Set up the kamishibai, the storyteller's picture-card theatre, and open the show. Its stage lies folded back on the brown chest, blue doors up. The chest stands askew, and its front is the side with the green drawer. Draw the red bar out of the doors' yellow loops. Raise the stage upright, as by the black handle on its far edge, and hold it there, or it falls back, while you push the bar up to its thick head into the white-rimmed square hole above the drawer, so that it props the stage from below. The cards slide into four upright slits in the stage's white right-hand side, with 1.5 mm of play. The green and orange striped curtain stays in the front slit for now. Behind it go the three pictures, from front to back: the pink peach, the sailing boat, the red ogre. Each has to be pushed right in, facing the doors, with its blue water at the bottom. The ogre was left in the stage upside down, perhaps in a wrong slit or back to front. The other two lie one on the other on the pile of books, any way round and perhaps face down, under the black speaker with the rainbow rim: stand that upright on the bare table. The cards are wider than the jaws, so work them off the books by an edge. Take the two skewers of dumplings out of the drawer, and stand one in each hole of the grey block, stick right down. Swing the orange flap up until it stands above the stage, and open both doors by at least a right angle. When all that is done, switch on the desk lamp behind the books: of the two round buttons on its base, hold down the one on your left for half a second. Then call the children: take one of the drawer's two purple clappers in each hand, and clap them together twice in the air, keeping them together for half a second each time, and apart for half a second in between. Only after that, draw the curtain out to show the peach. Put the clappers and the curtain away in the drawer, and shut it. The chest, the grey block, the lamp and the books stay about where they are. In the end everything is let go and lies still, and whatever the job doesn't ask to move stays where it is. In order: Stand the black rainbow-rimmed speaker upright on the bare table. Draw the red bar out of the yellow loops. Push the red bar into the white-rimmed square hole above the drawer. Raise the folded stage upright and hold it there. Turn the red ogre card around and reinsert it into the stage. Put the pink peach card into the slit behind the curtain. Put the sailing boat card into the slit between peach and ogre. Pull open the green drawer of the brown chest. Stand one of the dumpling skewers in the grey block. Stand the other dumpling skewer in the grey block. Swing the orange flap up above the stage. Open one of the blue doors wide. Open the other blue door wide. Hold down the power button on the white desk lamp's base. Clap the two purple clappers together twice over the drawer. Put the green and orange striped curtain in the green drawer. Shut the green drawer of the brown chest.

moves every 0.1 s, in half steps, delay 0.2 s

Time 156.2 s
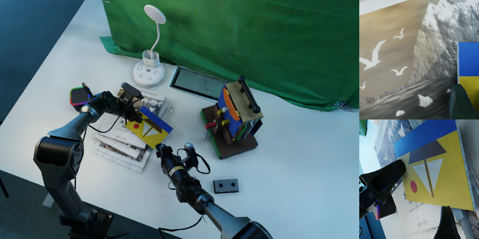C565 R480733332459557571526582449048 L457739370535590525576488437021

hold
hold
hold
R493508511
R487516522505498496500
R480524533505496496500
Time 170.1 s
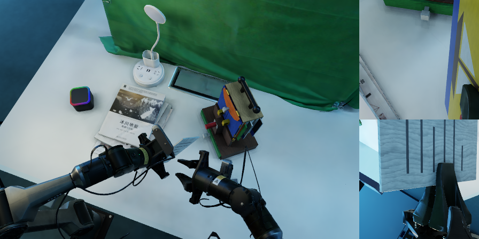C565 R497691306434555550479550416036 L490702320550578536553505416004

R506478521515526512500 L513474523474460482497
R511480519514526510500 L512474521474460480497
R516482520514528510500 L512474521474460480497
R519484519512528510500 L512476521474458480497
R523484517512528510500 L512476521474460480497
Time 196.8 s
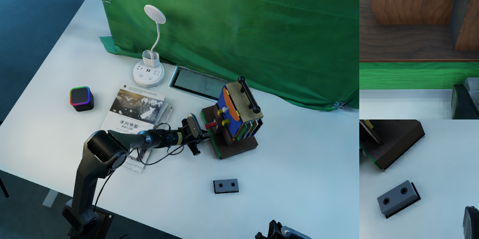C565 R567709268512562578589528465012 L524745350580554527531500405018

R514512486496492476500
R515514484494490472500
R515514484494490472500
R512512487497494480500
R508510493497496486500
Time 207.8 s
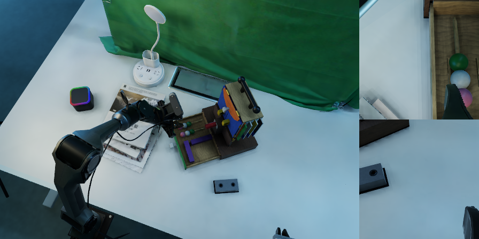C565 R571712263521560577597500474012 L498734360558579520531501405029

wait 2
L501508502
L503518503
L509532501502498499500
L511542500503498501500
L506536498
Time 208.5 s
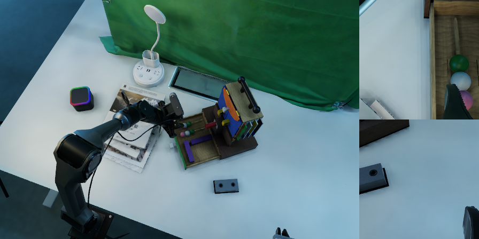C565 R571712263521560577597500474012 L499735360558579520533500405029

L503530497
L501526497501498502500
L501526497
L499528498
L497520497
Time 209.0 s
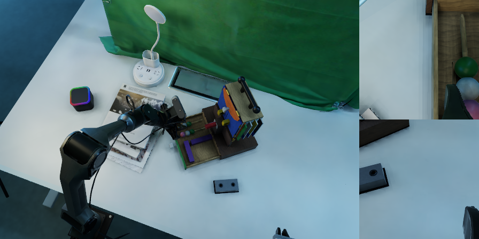C565 R571712263521560577597500474012 L501741360558579522534501406029

L497518497
L499518496
L499516496
L496512495
L496508495
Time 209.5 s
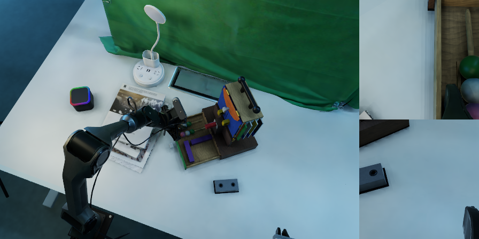C565 R571712263521560577597500474012 L501744361558579522535501406029

L496506495
L496506495
L496508495
L496506495501502502484
L497504497500502500484
L497502499500502500491
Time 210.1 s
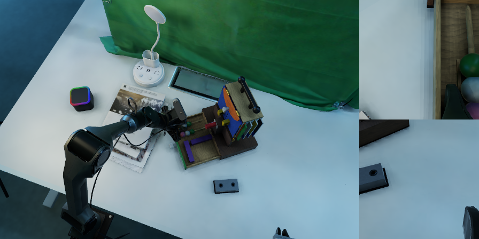C565 R571712263521560577597500474012 L501745360557579522535501406026

L497502499500500500494
L497502499498500501494
L497500499498500501494
L497498499498500501504
L498494501
L498488501
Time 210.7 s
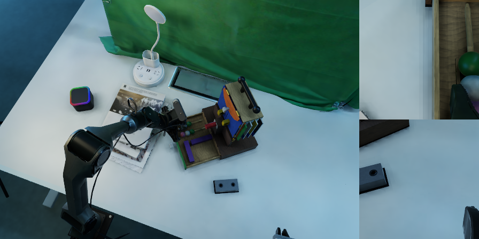C565 R571712263521560577597500474012 L501745360558579522534501406020

L498484501
L499484503
L501484504
L501484504
L501484504
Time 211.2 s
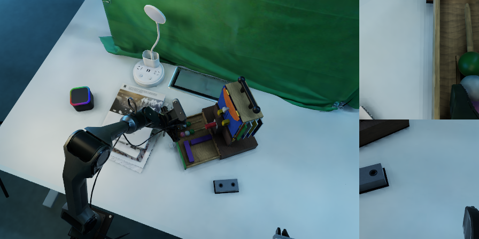C565 R571712263521560577597500474012 L500745360556580522535501406020

L503484503
L503484503
L502486506
L502488506
L501492504
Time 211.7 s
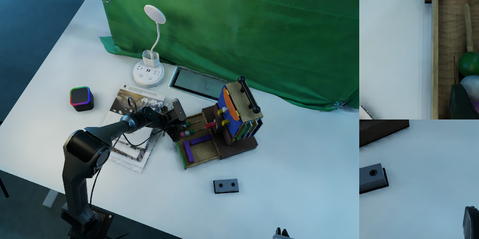C565 R571712263521560577597500474012 L500745360557580521534501406020

L499496503
hold
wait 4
L497490499
L497482499
L495464493497496499500
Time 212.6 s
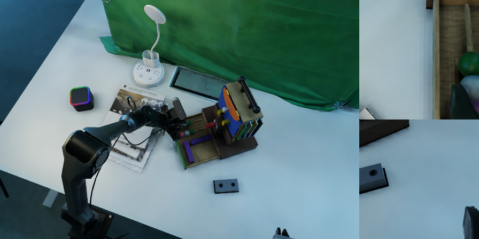C565 R571712263521560577597500474012 L501743360557579522534501406020

L493454488495494498500
L501458478485486493500
L510468469475480490500
L518482462468474488500
L525488453464474488500
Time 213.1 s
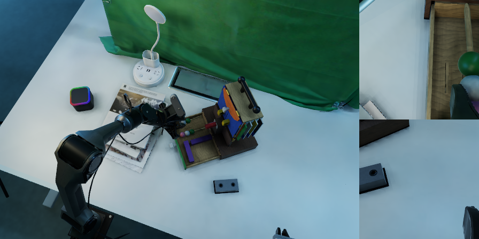C565 R571712263521560577597500474012 L500735359558578522539497408020

L529492449462472488500
L527494446459472487500
L527494446457470488500
L525494446457470488500
L525492444456470490500
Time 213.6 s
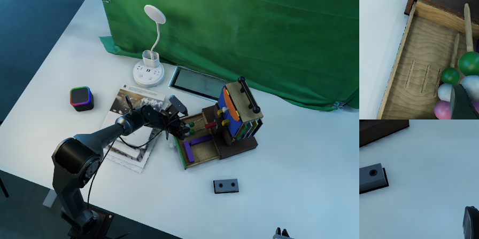C565 R571712263521560577597500474012 L504731352561578515554473421020

L525492444456470490500
L525492444456472490500
L524492442456472490500
L524490442455472493500
L521490441455472493500
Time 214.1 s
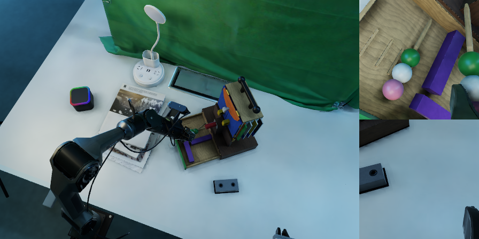C565 R571712263521560577597500474012 L508729343564576507566450445020

L519490442454472495500
L519490442456472495500
L519490442454472497500
L519490442454472497500
L518490443453474498500
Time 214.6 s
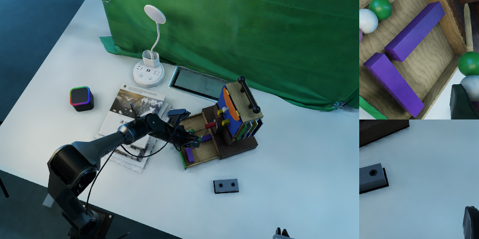C565 R571712263521560577597500474012 L512725334567575499572435475020

L517490441453474498500
L514488440453476500500
L514488440453476500500
L514488440454476502500
L512488440452476502500
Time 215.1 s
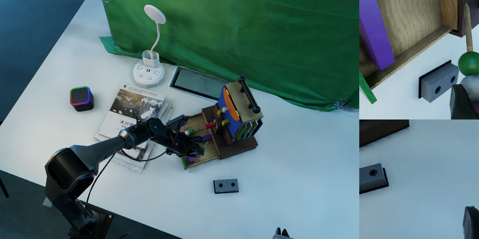C565 R571712263521560577597500474012 L515722324568572489573432509020

L512488440453476504500
L511488441453476504500
L516488445451476505500
L521490452451478507500
L536494464451478507500
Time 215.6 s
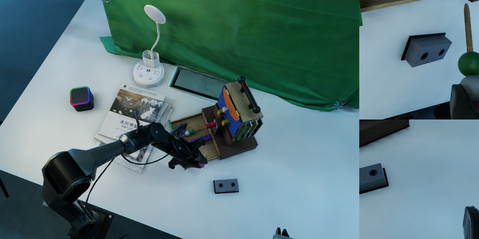C565 R571712263521560577597500474012 L517719315570569480570441541020

L551496475451478507500
L560502483452478509500
L563506486451480511500
L564510483451480511500
L563512481452480513500
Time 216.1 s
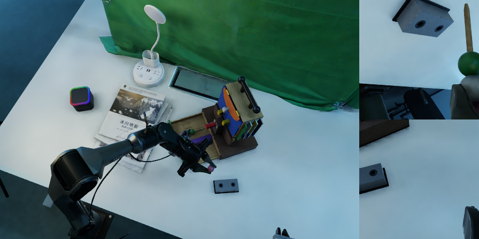C565 R571712263521560577597500474012 L525716310571565471563461567020

L561512480452482513500
L558512479453484513500
L540512481467488510500
L533514480473492508500
L531514480479494507500
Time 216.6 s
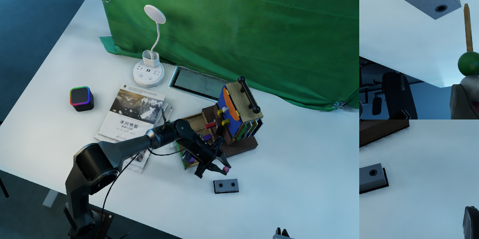C565 R571712263521560577597500474012 L536718309570561462555488583020

L527512482482496504500
L524514479489498504500
L520514480492500503500
L520514480494500502500
L521516482
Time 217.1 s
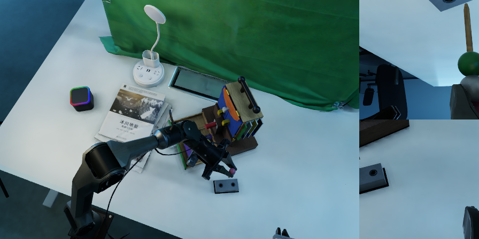C565 R571712263521560577597500474012 L541719307570559459552497585020

L519516487
L519516489
L521516488
L517514489
L514512491
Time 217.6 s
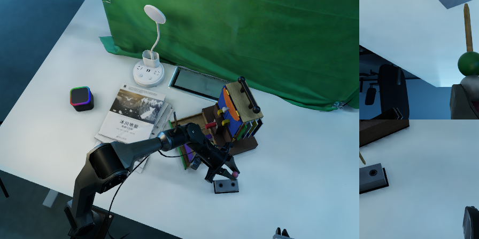C565 R571712263521560577597500474012 L543720305569559458553498585020

L511510494
L509508495
L509510495
L507508495
L505506496
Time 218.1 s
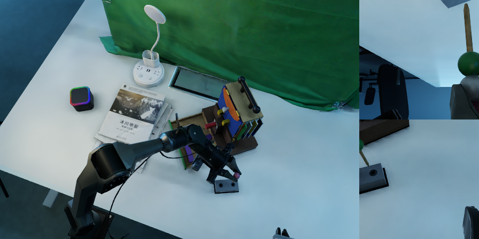C565 R571712263521560577597500474012 L544721304569559458553499585020

hold
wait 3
L498502501
L497506499
L497510499
L495512498
